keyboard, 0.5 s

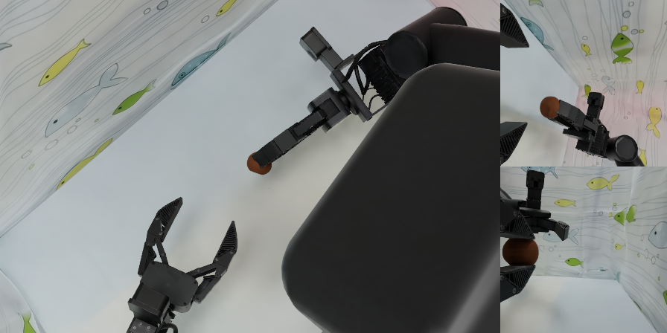R 20 935 157, -81 11 -58, 6 99 11, 31. L -67 914 71, 40 27 88, 91 -2 -41, 86. Camera 1111, 0 99 15, 100 0 0

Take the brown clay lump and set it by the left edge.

R> a29 r7 s19 k7 q2 j5 x7 L> d15 r2 w4 i1 e4 x7
